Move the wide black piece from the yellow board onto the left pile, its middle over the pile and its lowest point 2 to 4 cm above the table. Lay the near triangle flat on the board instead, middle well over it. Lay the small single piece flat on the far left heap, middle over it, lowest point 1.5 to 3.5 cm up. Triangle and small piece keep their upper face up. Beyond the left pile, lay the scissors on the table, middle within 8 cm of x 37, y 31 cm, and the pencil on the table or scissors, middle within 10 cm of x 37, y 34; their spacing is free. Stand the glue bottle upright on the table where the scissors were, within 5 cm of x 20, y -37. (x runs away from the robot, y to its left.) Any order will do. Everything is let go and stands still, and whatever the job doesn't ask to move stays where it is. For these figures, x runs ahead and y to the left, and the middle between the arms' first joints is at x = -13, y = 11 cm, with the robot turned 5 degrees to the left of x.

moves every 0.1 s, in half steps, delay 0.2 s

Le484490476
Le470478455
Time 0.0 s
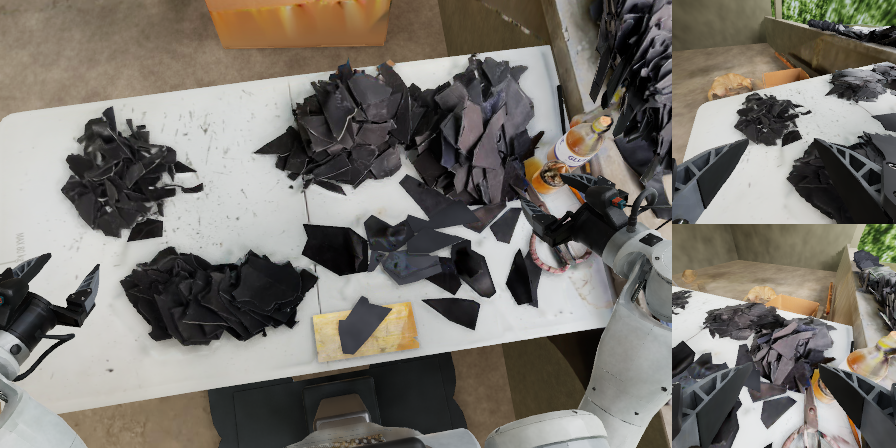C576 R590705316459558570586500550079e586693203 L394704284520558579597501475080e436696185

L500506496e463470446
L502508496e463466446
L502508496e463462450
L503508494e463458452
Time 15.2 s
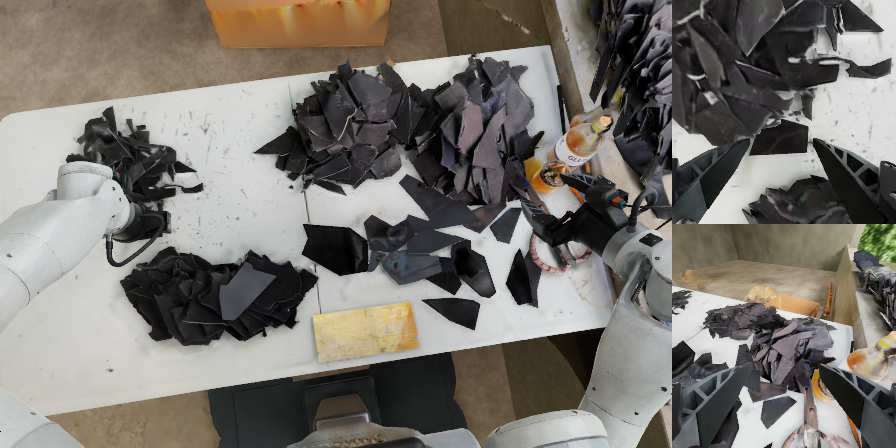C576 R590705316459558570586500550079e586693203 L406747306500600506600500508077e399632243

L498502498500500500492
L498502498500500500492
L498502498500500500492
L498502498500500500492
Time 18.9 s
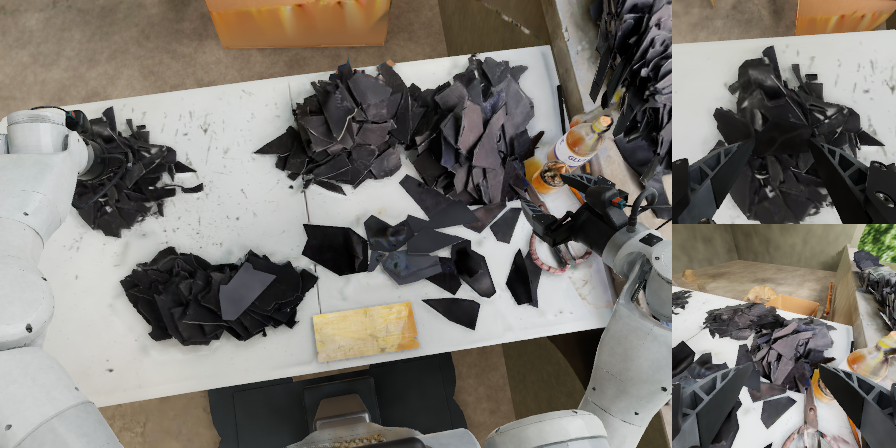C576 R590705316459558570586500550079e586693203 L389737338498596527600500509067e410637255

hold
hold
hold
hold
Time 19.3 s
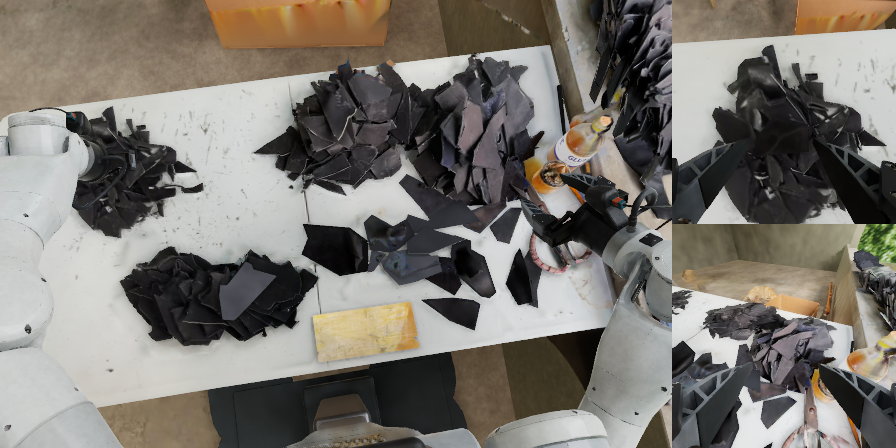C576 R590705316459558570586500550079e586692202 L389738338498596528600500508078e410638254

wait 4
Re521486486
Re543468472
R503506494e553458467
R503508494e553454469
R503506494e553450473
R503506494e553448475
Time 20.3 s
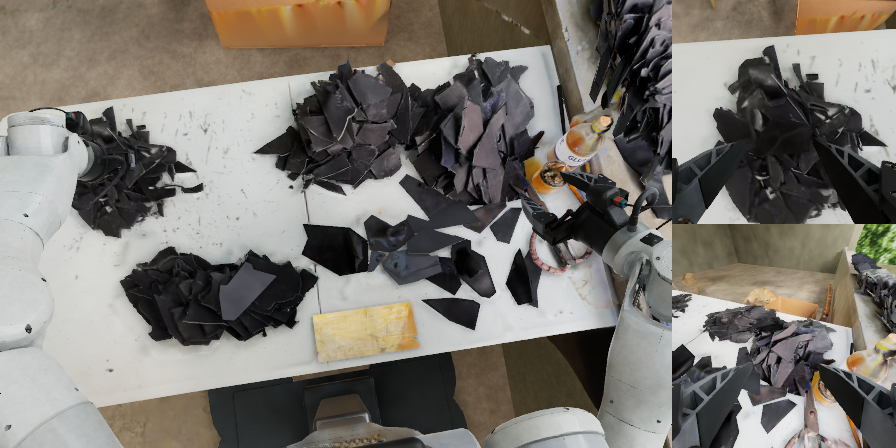C576 R590704316458556572587501550079e592688199 L388738338498596528600500508078e410638254

R501508494e550444479
R501508494e548442483
R501508494e546440486
R501508494
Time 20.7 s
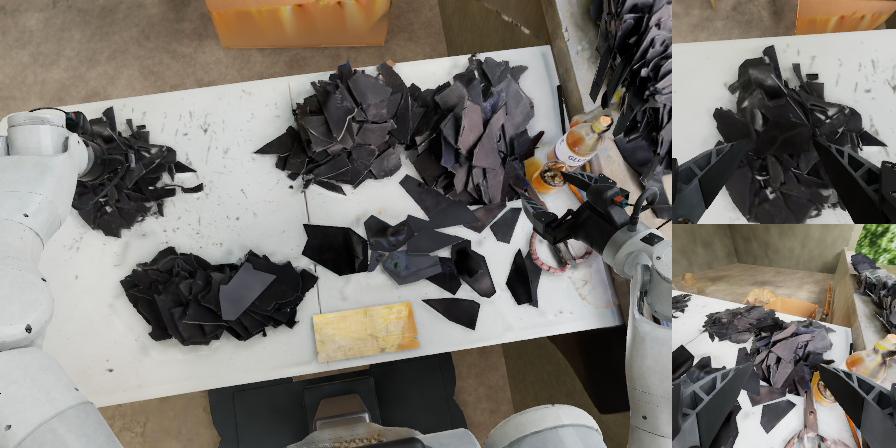C576 R590704316459556572587501550079e603677194 L388738338498596528600500508078e410638254

R499510494
R500504498
hold
hold
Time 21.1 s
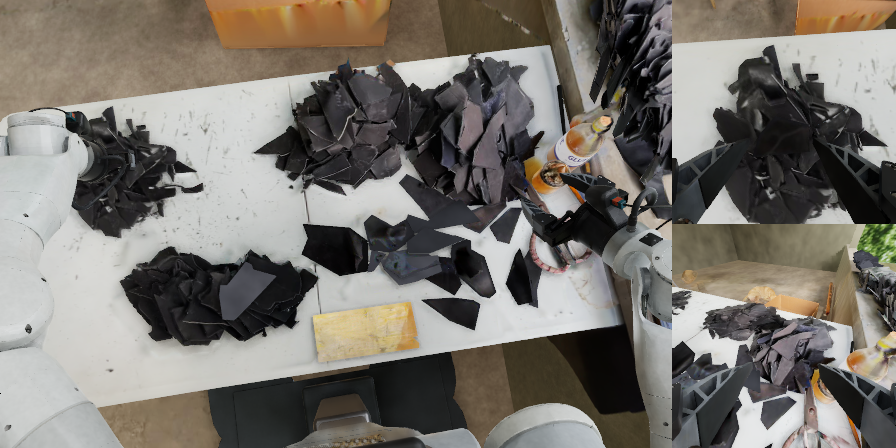C576 R590705316459558571586500550079e608671192 L388738338498596528600500508078e410638254

R510516499490502495465 L500474500
R520530498483504490465 L500450500
R536552500472508483478 L489424471508500501500
R548570499460510478495 L480416436514500499500
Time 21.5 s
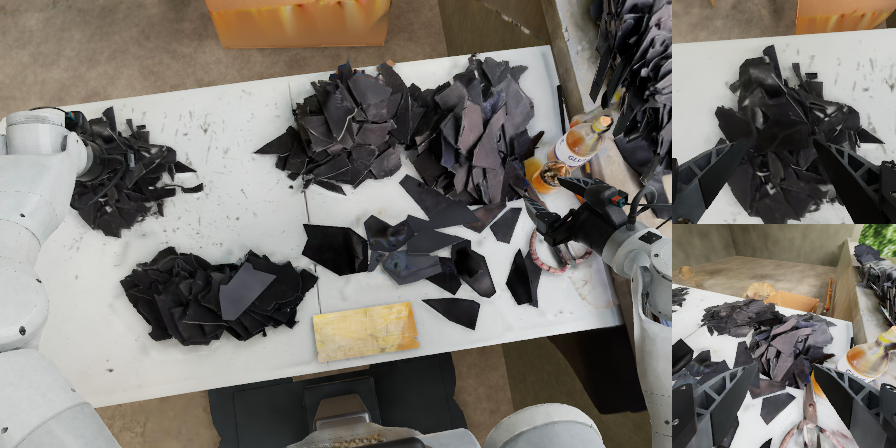C576 R591707315461562568587501549058e609670194 L388735337497596527600500508078e407635252

R550580503458510476500 L473428403518502498500
R552584505460510476500 L471444387522502500500
R542580506470506483500 L472460379522500498500
R533574511479504488500e518478562 L477464387522502498500e464540318
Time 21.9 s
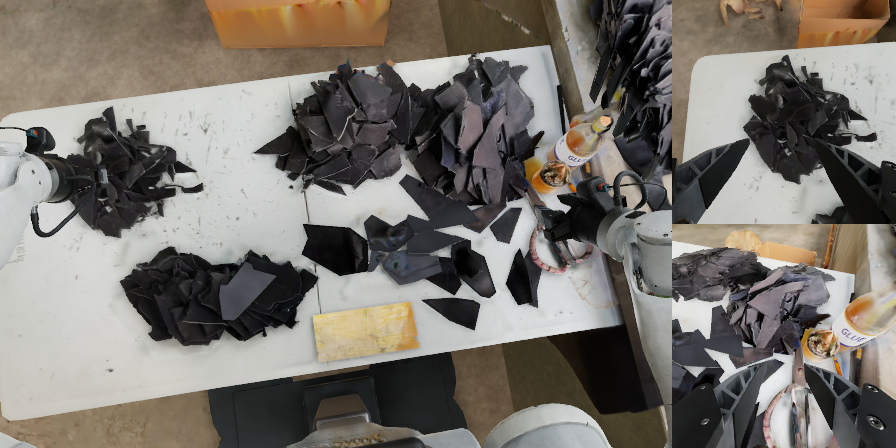C576 R601724313476584549591501542045e615665204 L382720322496593537600502508078e393624230

R519560510491504493500e512484541 L484474416516502498500
R511540511 L491478445512500497500
R501520506 L498484478508500499500
R502504504 L503492494
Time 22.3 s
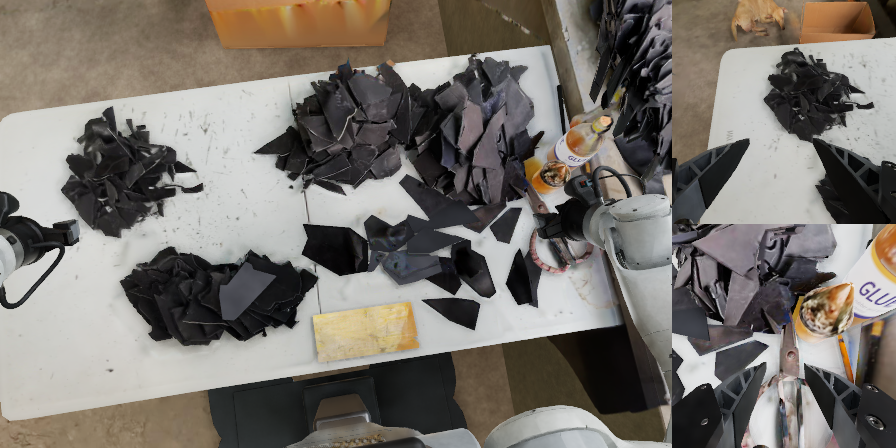C576 R606740314484591538592500539045e618662214 L376715301496588548600501507078e385629199

R502498504 L504494504
L502496502
L502496502
L502496502
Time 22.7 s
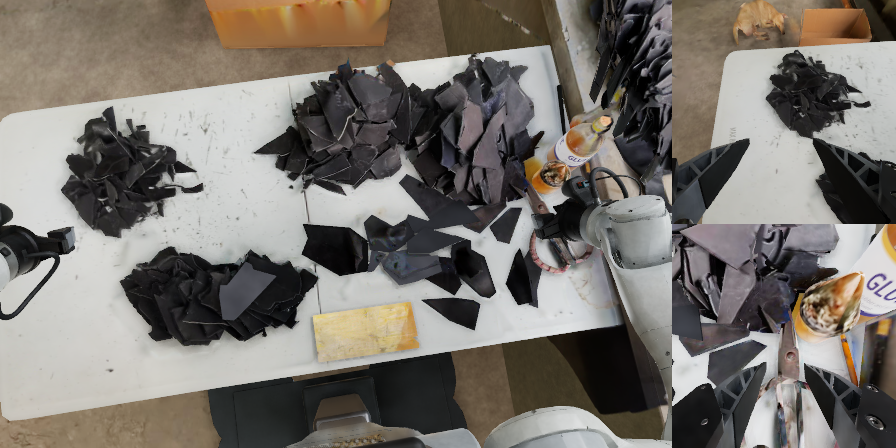C576 R606741314484591538592500539045e618662215 L376714299496587549600500507078e385631194

L502496502
L502496502
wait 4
R500504500498498500500
R502506502
R504506504500496500500
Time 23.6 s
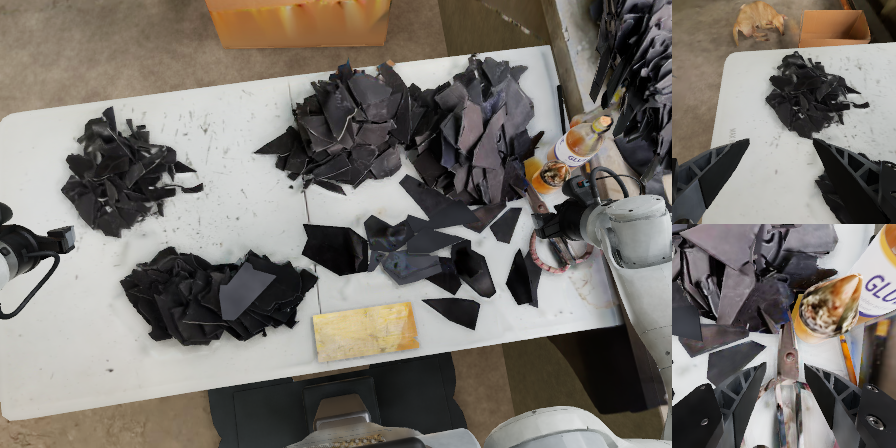C576 R606742314484591538592500539045e618662215 L376714299496587550600500507078e385631194

R504506504
R506504501500496500500e509480511
R502504502e511478511
R506508499
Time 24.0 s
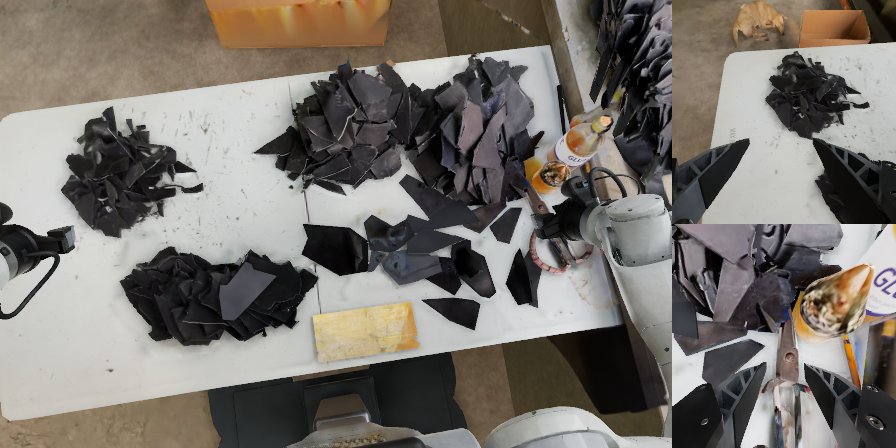C576 R606743315483591537591501541045e619662216 L376714299496587550600500507078e385631194

R502506498
R502504500
R502504500
R502504500
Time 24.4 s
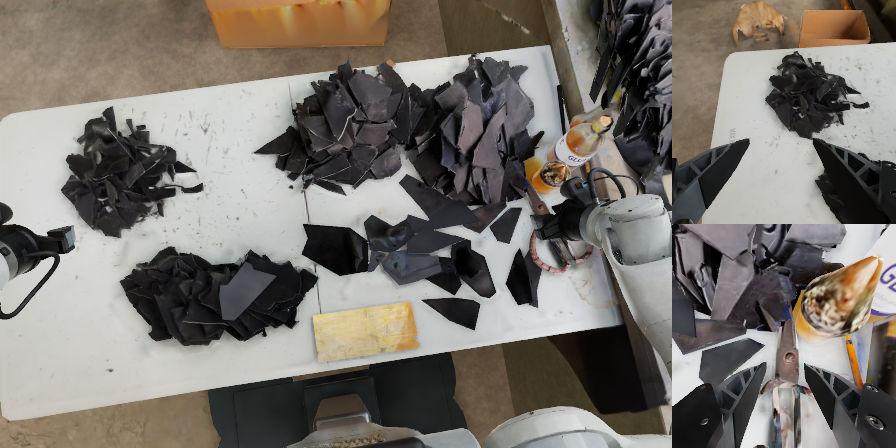C576 R607744315482591537591501542045e620660217 L376714299496587550600500507078e385631194

R500504502
R500506500e505486507
R500504500e507484507
R504504498
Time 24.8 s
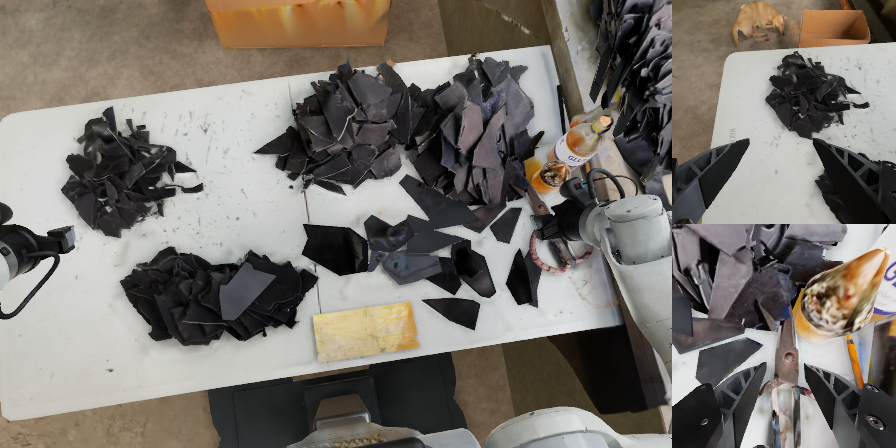C576 R606745315482591537591501542045e620660218 L376714299496587550600500507078e385631194

R502506498
R502504500
R502504500
R500504500
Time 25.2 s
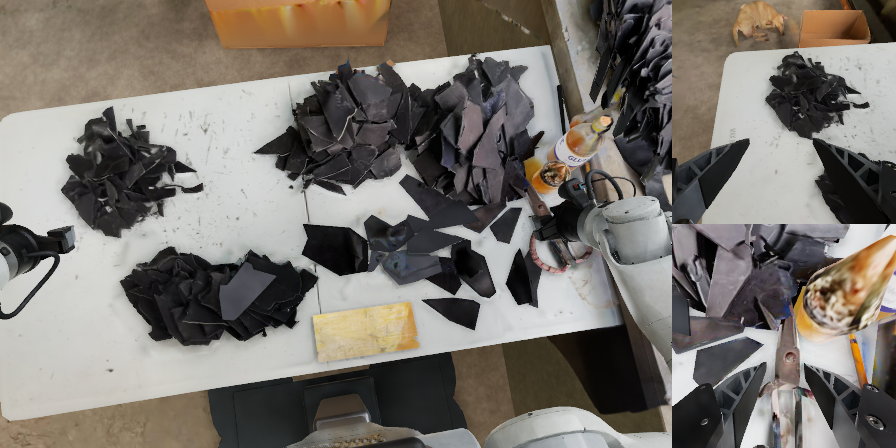C576 R607746315482591537591501542045e620658219 L376714299496587550600500507078e385631194

R500506500
R500500500
R500500500
hold
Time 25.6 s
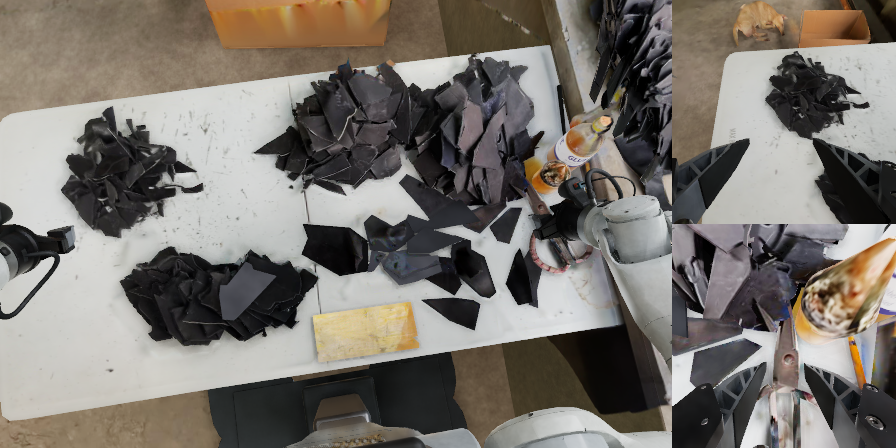C576 R607746316483591538591500542045e620658219 L376714299496587550600500507078e385631194

hold
hold
R500498498
R500498498500500500460
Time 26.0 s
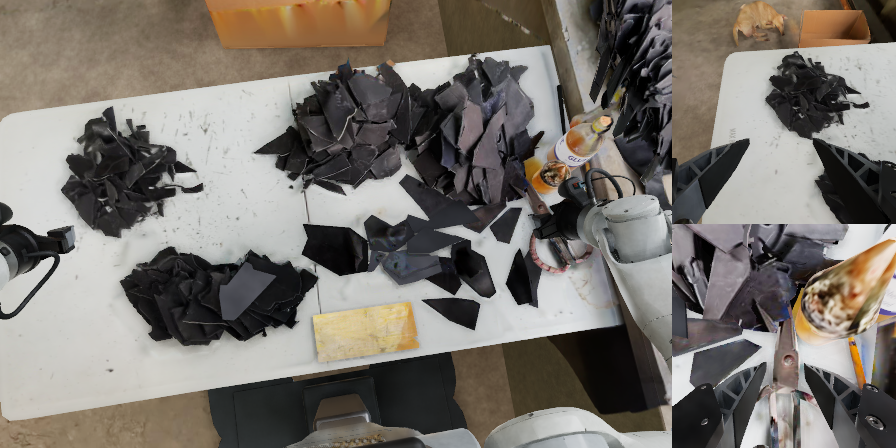C576 R607746316483591537591500542045e620659219 L376714299496587550600500507078e385631194

R500500500500500500460
R498500500500500500469
R498500500500500500478
R500500500500500500478
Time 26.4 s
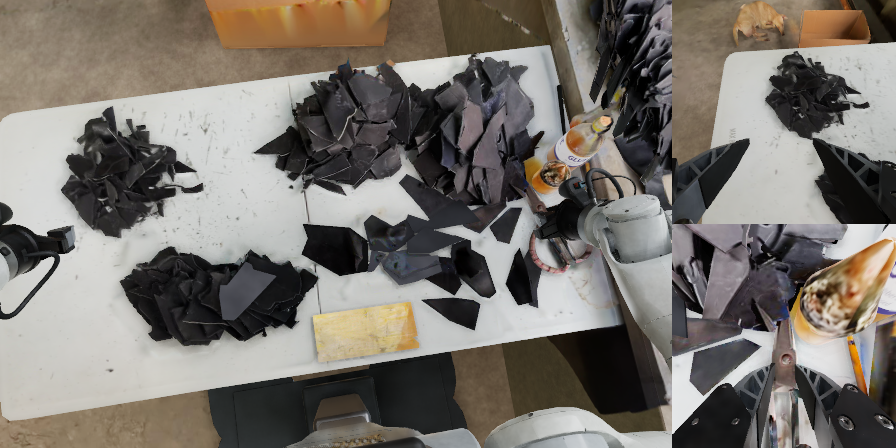C576 R607746316483591537591500541022e620658219 L376714299496587550600500507078e385631194

R500500500500500500478
R501496488
R504494476
R504500478
R505504474
R505498474e506482480
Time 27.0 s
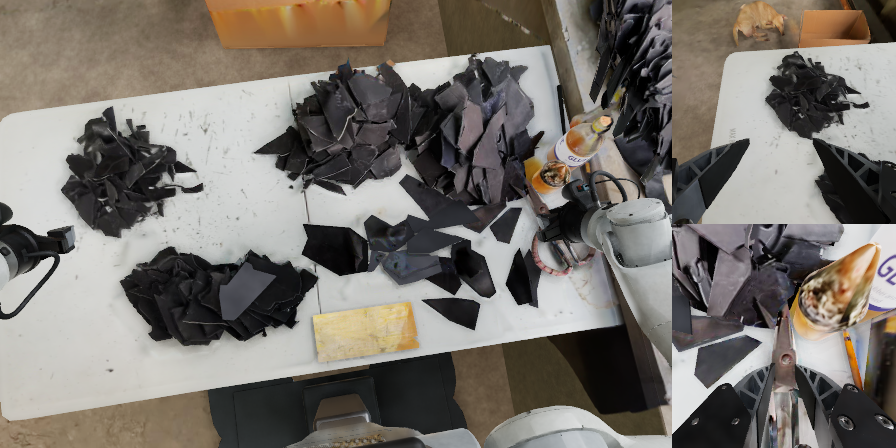C576 R608745314483591538591500541022e621657217 L376714299496587550600500507078e385631194

R503500470e506480478
R505504474
R505490472
R507476469
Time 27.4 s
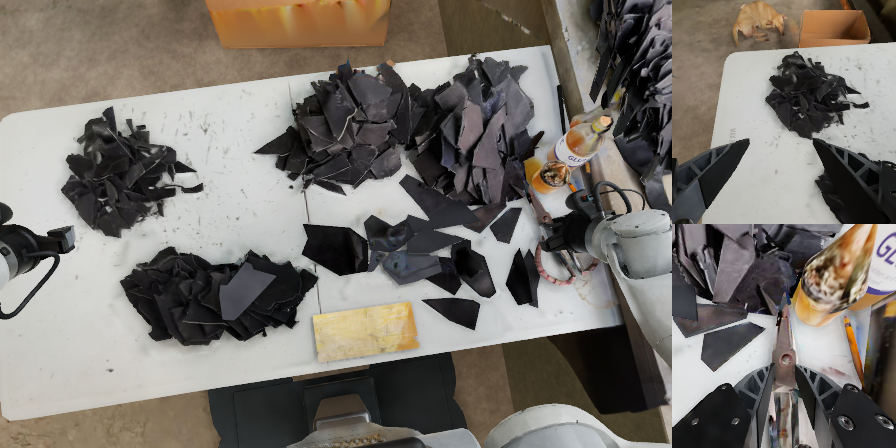C576 R609745309483591537591500541022e621655213 L376714299496587550600500507078e385631194

R506460464
R503448466
R500468482
R499498488
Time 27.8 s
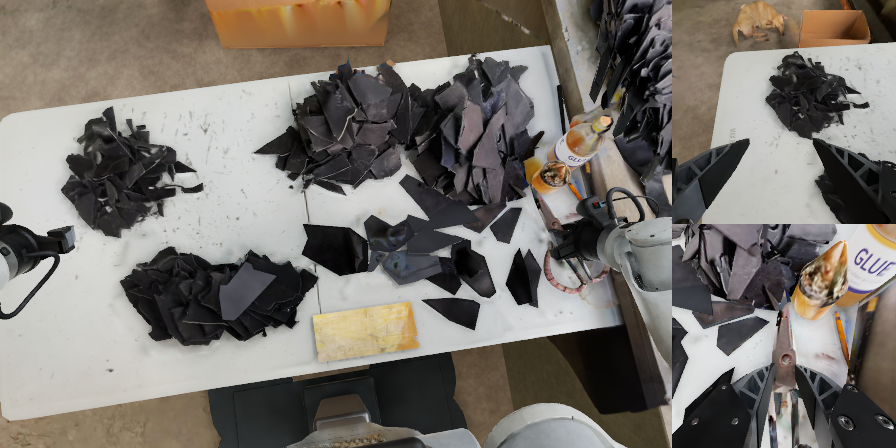C576 R610737305483591538591500541022e622652207 L376714299496587550600500507078e385631194

R499504494
hold
hold
hold
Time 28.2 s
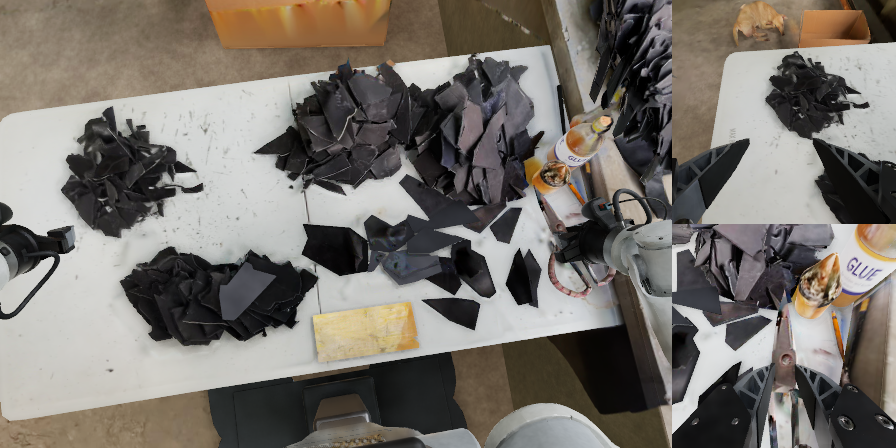C576 R610735303483591537591500541022e622651205 L376714299496587550600500507078e385631194

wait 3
R491476505502498500490
R483454506
R444452519508496505490
R407460529513494507490
R381472541517492510490
R373482548519492510490e503510534
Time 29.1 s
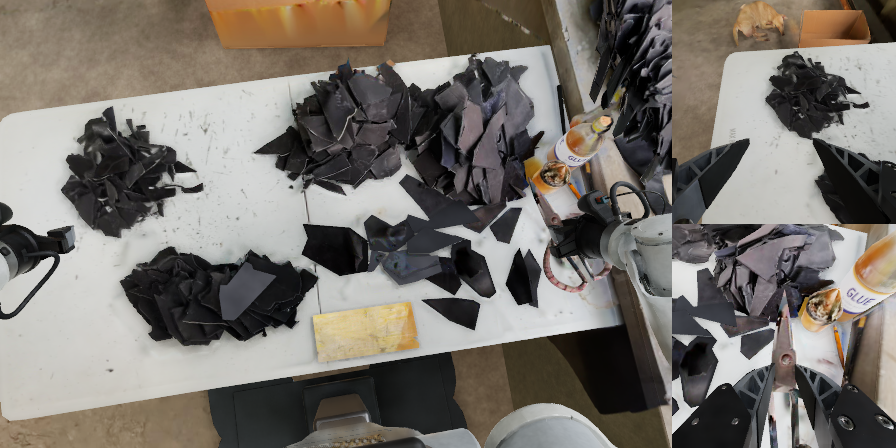C576 R603728305481590540590500543022e621652204 L376714299496587550600500507078e385631194

R369488549519490510490e505504549
R371490546517488508490
R369486543515490508490
R367478545516490506490
